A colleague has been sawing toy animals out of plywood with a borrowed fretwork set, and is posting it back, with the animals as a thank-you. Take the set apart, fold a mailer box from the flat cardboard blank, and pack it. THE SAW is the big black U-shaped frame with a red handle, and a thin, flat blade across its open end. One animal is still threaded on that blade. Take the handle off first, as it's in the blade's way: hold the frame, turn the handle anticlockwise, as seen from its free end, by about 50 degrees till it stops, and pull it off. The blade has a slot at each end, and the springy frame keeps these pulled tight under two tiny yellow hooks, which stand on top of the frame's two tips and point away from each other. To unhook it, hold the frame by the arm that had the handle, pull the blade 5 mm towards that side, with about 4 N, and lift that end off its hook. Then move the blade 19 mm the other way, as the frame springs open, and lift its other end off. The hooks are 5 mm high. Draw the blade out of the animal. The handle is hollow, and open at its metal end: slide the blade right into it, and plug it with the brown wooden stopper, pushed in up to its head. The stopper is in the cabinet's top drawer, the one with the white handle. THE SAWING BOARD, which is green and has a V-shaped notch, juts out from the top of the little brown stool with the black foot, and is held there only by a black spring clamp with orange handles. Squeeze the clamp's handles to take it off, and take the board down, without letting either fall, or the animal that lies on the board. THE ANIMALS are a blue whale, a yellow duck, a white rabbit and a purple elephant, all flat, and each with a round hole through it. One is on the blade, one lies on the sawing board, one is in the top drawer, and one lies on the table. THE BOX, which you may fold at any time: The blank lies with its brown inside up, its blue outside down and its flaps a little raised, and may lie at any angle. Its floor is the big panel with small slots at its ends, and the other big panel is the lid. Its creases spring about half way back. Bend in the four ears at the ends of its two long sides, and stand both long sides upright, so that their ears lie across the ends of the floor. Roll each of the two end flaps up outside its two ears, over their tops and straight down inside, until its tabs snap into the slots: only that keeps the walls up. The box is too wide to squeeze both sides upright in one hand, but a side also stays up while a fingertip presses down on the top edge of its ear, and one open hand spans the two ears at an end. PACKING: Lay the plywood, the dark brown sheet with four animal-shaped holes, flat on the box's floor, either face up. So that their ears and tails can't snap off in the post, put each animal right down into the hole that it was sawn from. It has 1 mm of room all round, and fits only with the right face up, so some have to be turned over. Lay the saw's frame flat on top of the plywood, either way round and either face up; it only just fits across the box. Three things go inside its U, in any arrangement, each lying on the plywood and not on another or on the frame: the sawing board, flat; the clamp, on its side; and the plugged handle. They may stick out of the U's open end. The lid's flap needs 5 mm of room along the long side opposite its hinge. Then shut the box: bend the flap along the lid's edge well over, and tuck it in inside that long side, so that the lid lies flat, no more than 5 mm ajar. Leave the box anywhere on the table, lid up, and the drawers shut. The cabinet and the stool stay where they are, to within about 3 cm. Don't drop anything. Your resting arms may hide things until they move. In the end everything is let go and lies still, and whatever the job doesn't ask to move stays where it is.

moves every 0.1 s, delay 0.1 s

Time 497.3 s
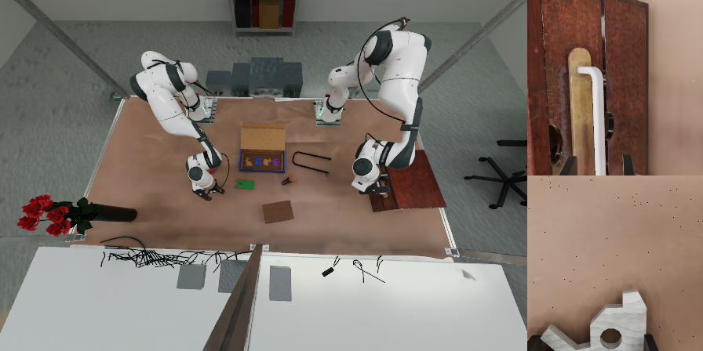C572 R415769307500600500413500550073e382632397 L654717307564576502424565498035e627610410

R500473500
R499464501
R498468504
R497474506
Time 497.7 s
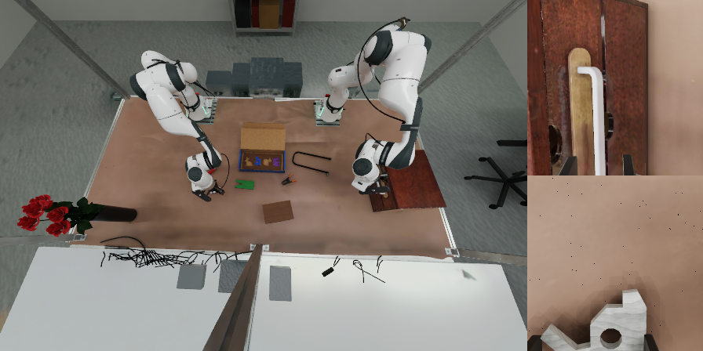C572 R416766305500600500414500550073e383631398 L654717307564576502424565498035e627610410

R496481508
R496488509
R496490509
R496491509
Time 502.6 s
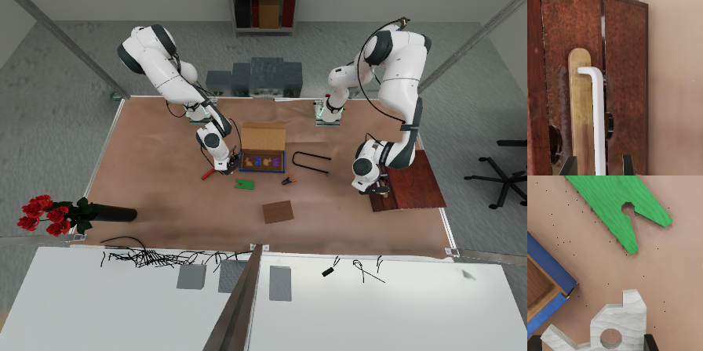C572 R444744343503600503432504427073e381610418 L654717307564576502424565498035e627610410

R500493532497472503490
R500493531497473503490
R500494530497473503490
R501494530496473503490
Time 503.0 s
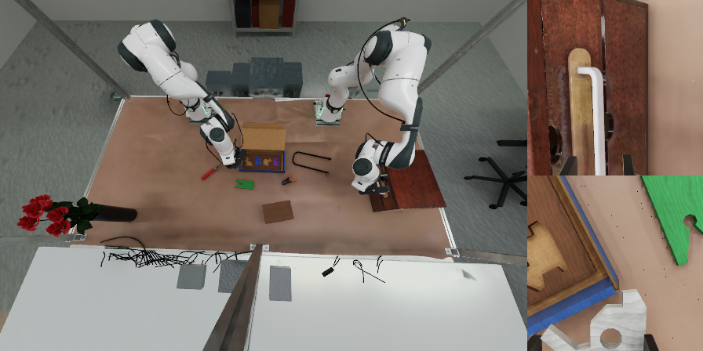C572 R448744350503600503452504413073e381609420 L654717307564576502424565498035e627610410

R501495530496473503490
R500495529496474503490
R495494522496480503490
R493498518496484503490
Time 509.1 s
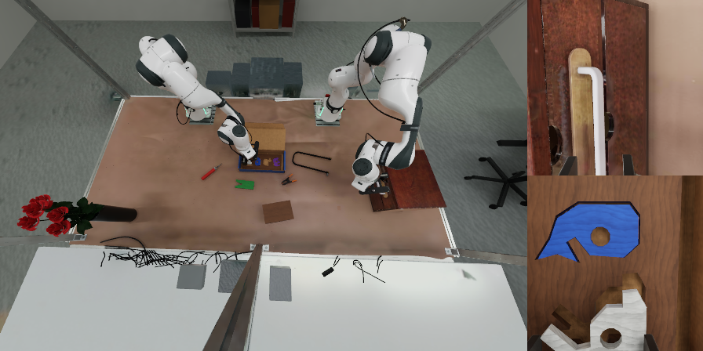C572 R465762362499600500492500400073e392619412 L654717307565576502424565498035e627610410

R508513496
R508512496
R507511496
R505508497
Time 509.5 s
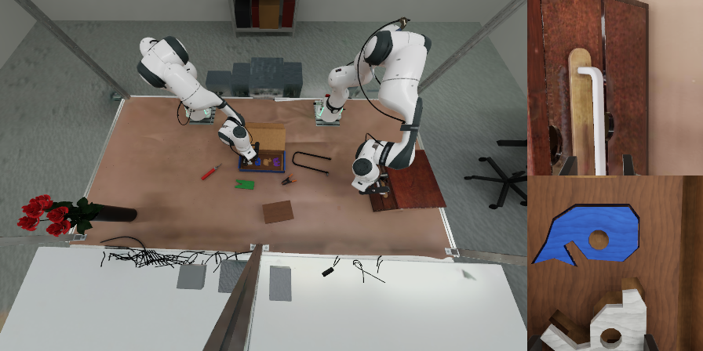C572 R466764361499600500492500400073e392620411 L654717307565576502424565498035e627610410

R503505498
R500500499
R499497500
R498496501
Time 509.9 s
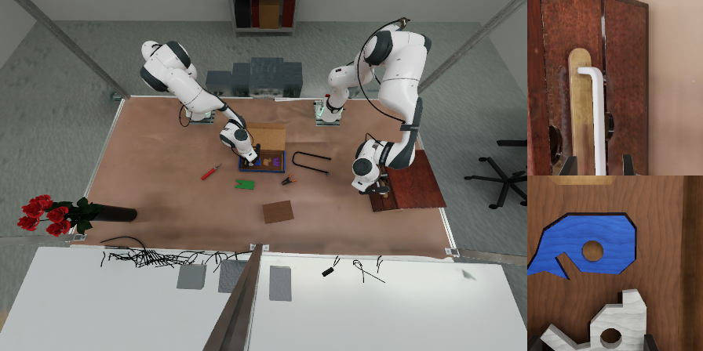C572 R467766360500600501491501400073e393623409 L654717307565576502424565498035e627610410

R498496502
R497496502
R497496502
R497496502
R497496502
R497496502
R497496502
R497497502
R497498503
R497499503
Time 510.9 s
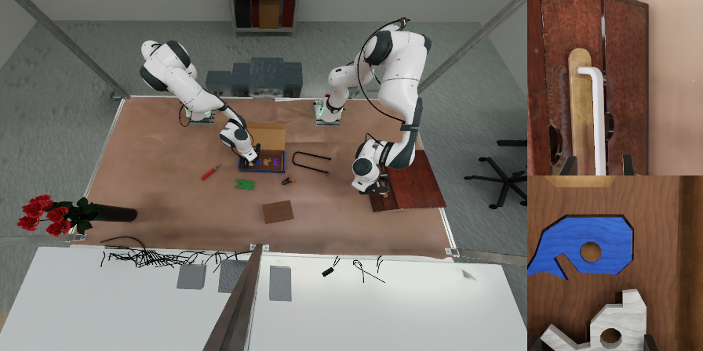C572 R467765360499600500492500400073e393622409 L654717307565576502424565498035e627610410

R498500502
hold
hold
hold
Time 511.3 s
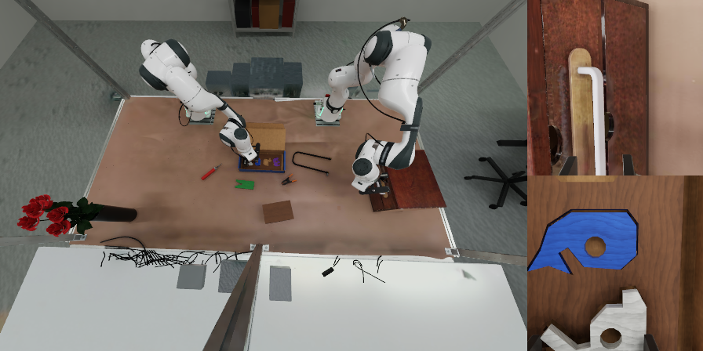C572 R466766361499600501492501400073e393622410 L654717307565576502424565498035e627610410

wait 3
R501501500
hold
R501502500
R501503500
R501504500
R501506500
R501507500
R501508500
R501509499
R501509499
R502509499
R502509498
R503508498
R503508498
R503508498
R503508498
R504507498
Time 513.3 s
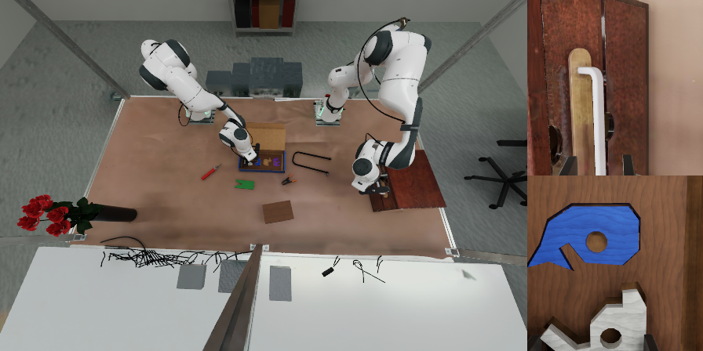C572 R465766361498600501492501400073e393622410 L654717307565576502424565498035e627610410

R505506498
R505505498
R505505498
R505503498
R505502498
R505502498
R505502498
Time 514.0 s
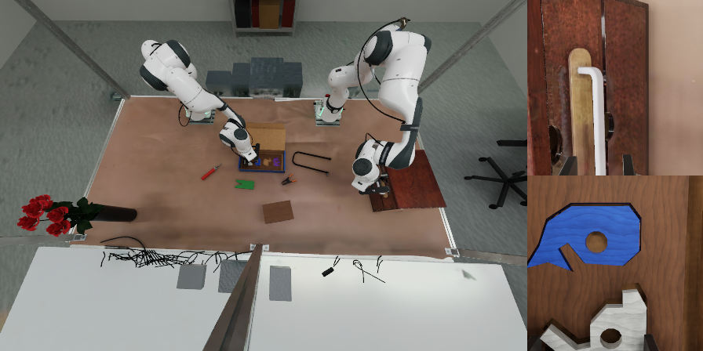C572 R466767361499600501492500400073e394622410 L654717307565576502424565498035e627610410

R505502498
R505502498
R505502498
R505502498
R504502499
R502501499
R500499499
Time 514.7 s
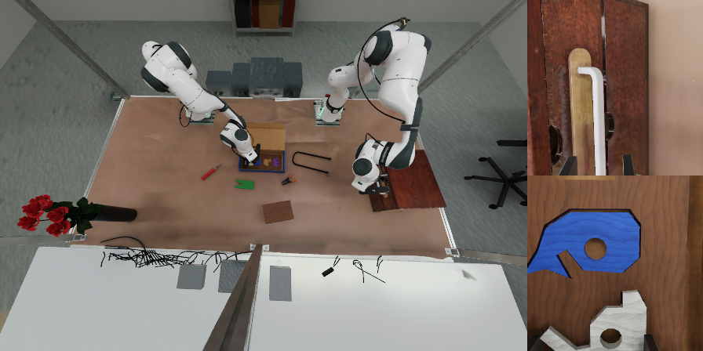C572 R467768361499600501492501400073e394623409 L654717307565576502424565498035e627610410

R499500500
hold
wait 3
R499500500499500500514
R499500500499500500508
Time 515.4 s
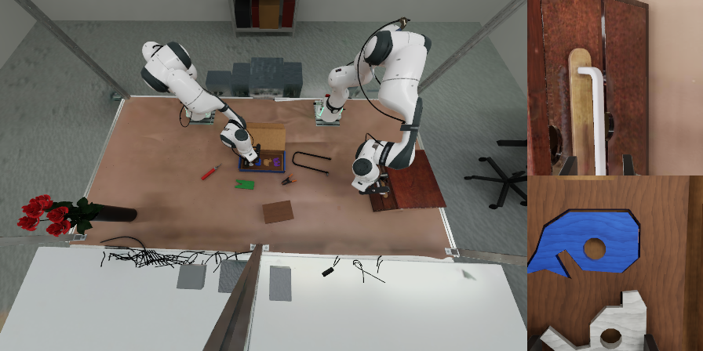C572 R467768361499600501492501400073e394623409 L654717307565576502424565498035e627610410

R499500500499500500508
hold
hold
R499498501
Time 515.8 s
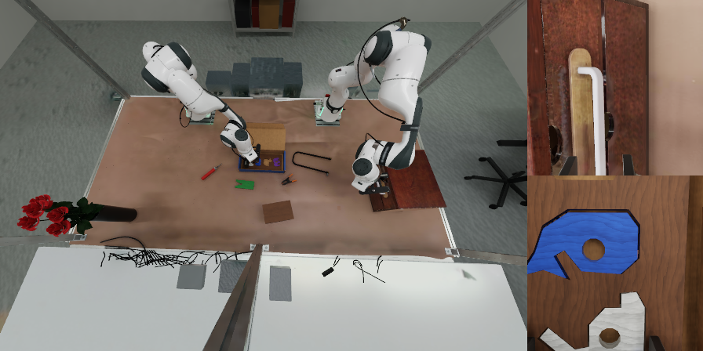C572 R467768360500600500492500400081e394624409 L654717307565576502424565498035e627610410

R499498501
R499498501
R499498501
R498498501
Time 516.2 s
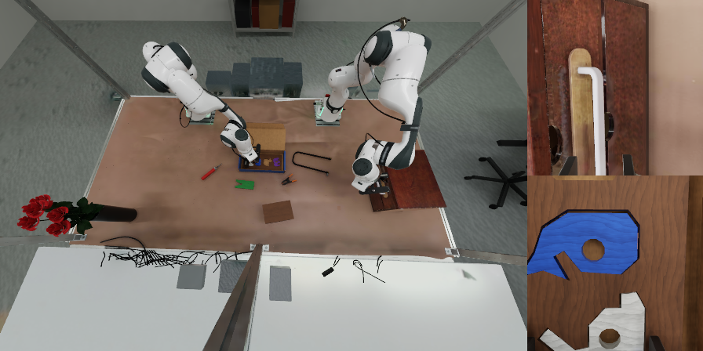C572 R467768360499600500492500400081e394623409 L654717307565576502424565498035e627610410

R498498501
R498498501
R498487501
R498477501
R496466501
R493458503
R480453506
R468451509
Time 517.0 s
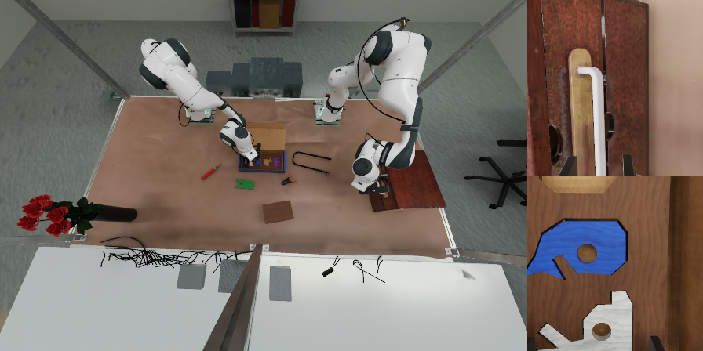C572 R468762359500600498491498400081e393620411 L654717307565576502424565498035e627610410

R470463510503499500500
R476475510503499500500
R485487511504498500500
R493494511504498500500
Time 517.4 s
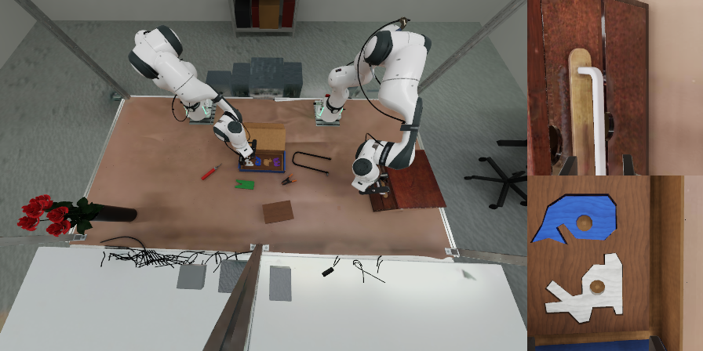C572 R461752359500600497490497401081e388613417 L654717307565576502424565498035e627610410

R498496510504498500500
R499496508504499500500
R498495505503499500500
R498495502
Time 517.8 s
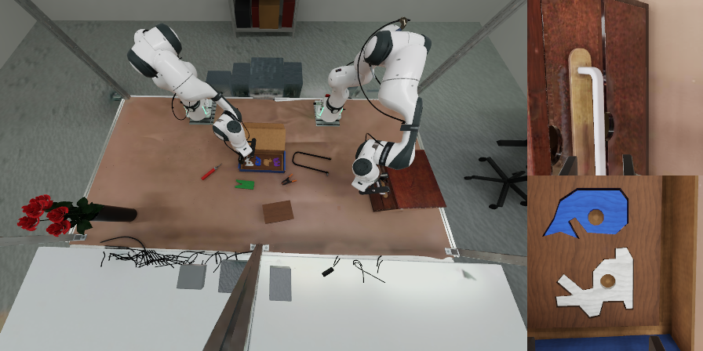C572 R461752361500600500491500400081e387612418 L654717307565576502424565498035e627610410

R498495499
R499497499
hold
hold
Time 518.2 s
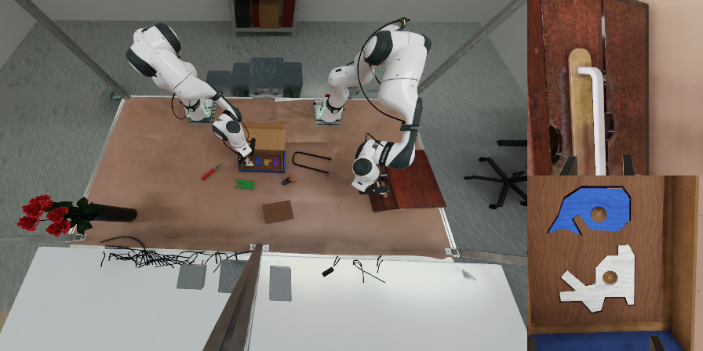C572 R460751361500600500492500400081e386612418 L654717307565576502424565498035e627610410

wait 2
R500486500 L509508503
R499471500 L517516505
R498462499 L523521506
R489458496499504500500 L530530509
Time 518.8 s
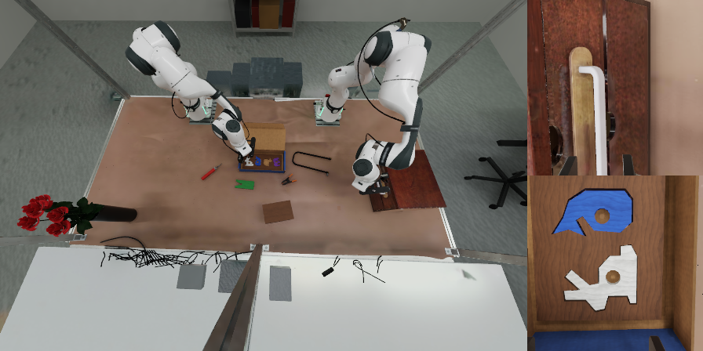C572 R461748362500600501491501400081e386611420 L656718308565576503424565498035e627611410

R480460495499507500500 L534535510
R480473496499506500500 L527529510
R472480496499509500500 L523526509
R467484496499511500500 L519523507498501502500
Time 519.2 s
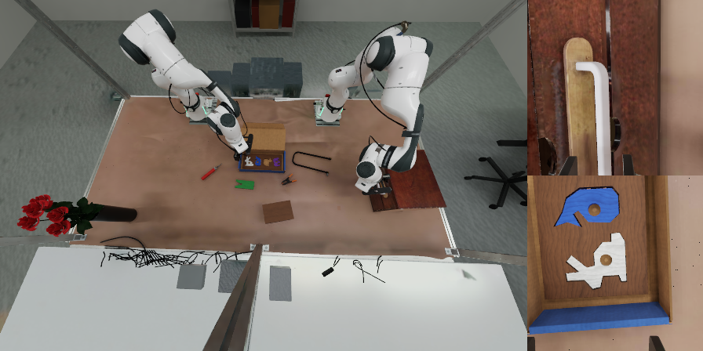C572 R456736360500600501485501401081e382605427 L666727310565576504424565499035e630613407

R461484495499514500500 L517521505497501501500
R457482493499516501500 L517522505497501501500
R455479493499517501500 L512517505
R456478493499517501500 L507512505
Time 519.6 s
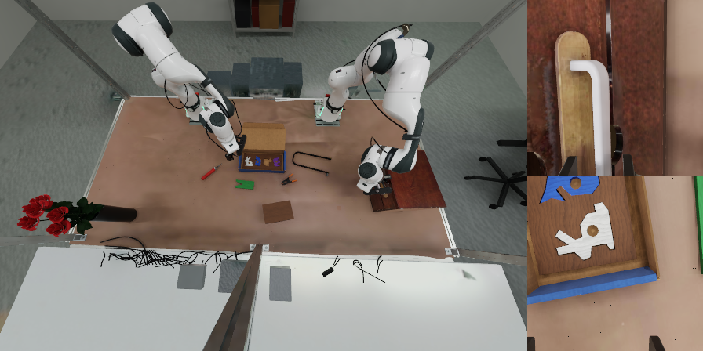C572 R445732359500600502472502404081e379601434 L670732310565576503424565498035e632614406

R456477493498518501500 L503506504
R457478493498518501500 L501503503
R457478493498519501500 L501502503
R457478493498519501500 L501502503
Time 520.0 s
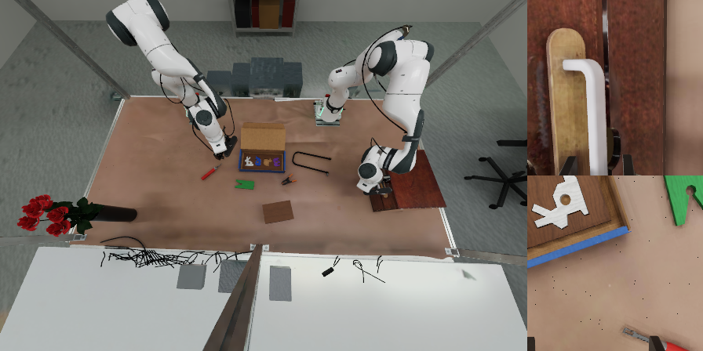C572 R434726357500600502459502409081e376599440 L671733310565576503424565498035e632614405

R457478492498519501500 L501501504499501501465
R457478492498519500500 L502500505499500501465
R457478492498519500500 L495498504499500501465
R457478492498519500500 L489496503500500500481
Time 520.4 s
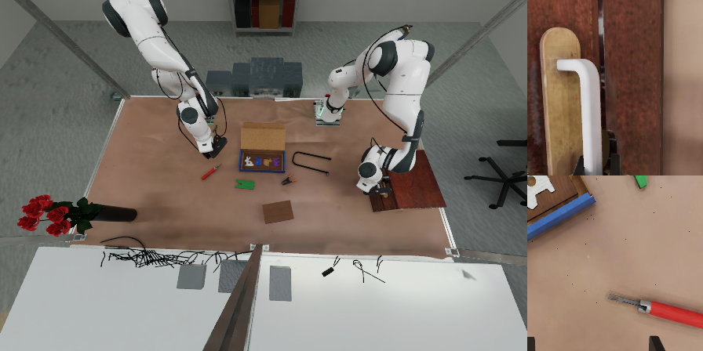C572 R422721355500600502444502417081e374596447 L671734310564576502424564498015e633614406

R470483494498514501500 L478497503500500500487
R483489496499509501500 L469497503500500500487
R494494498499505501500 L457497502500500500487
R500498498499504500500 L449498502
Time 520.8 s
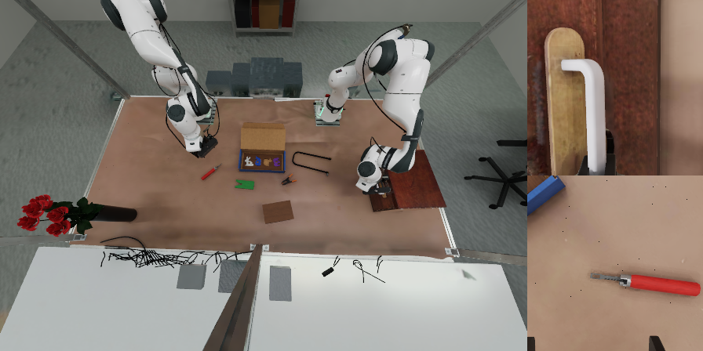C572 R412716354500600501435501424081e372595452 L668734310564577501423564498012e632614406

R500499498499503500500 L443498502
R500498497499503500500 L441499502
R500498497 L440499502
R500498497 L441500502502498502490
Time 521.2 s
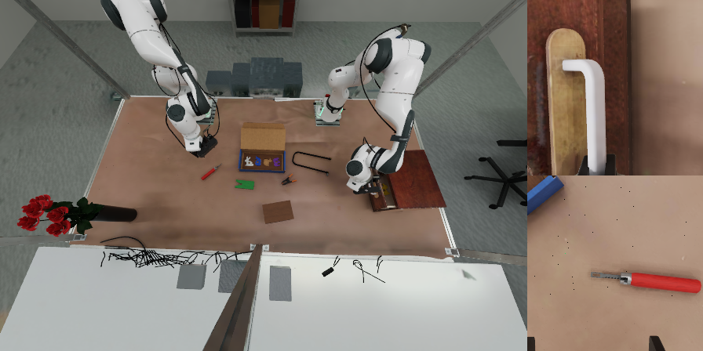C572 R412716355500600502434501425081e372595452 L656734310566576499424566498013e628614406

R500498497 L442501502503497502490
R501498497 L443501501503496502490
R501499498 L456502501503496502490
R501499498 L459503500503495502490
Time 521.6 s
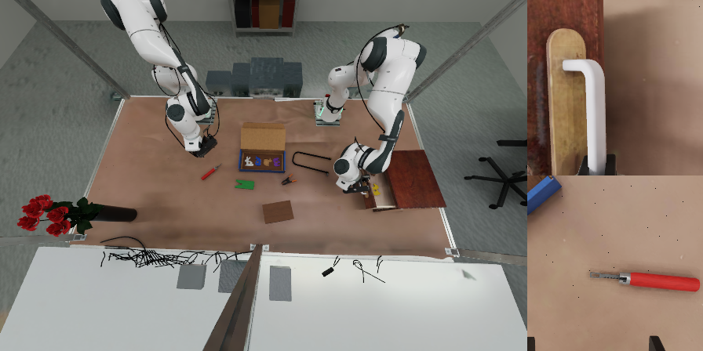C572 R412716354500600501433501426081e372595453 L641733310566575497425566499013e624614406

R501500498 L463503500503495502490
L466503500503495502490
L466504500503496502490
L468504500503496502490
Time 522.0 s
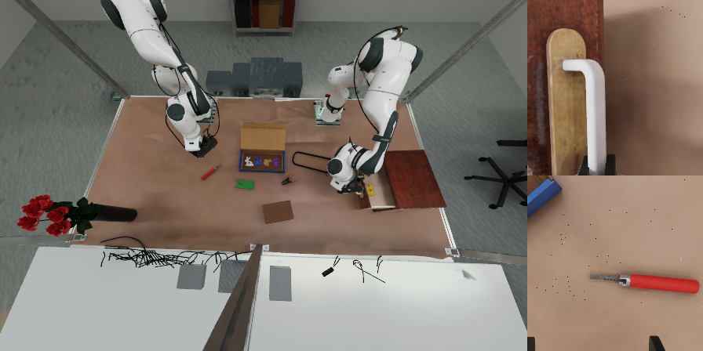C572 R413716354500600501433501426081e372595453 L634732310566575498425566499013e622615405

L470504500503496502490
L474505500503496502490
L475505500503496502490
L476505500503496502490
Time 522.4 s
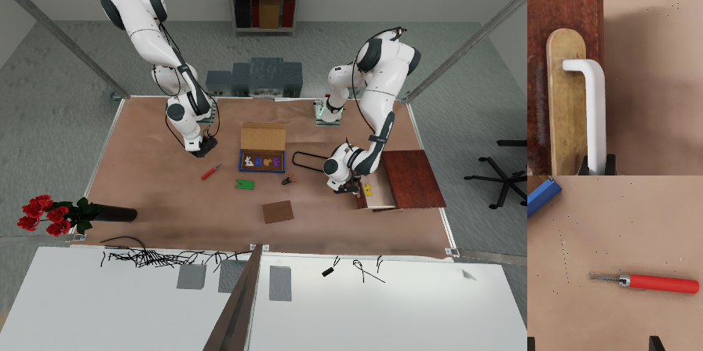C572 R413716354500600501433501426081e372595453 L631732310566575498425566499013e620615404

L475505500503496502490
L474505500503496502490
L474505500503496503490
L477505500503496503490
